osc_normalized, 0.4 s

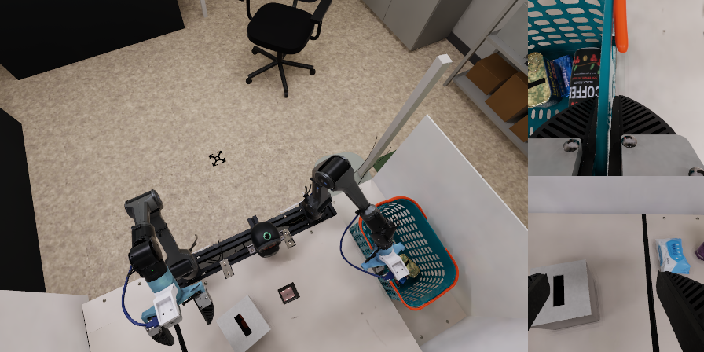R 210 -274 491, 78 4 -62, 4 -100 -1, 93. L 320 382 242, 45 9 -89, 1 -100 -9, 8. Camera 247 -72 1352, -38 18 -91, 43 90 0

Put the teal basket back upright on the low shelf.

[0.000, 0.000, 0.000, 0.000, 0.000, 0.000, -1.00, 0.036, -0.008, -0.243, 0.006, -0.049, -0.010, 1.00]
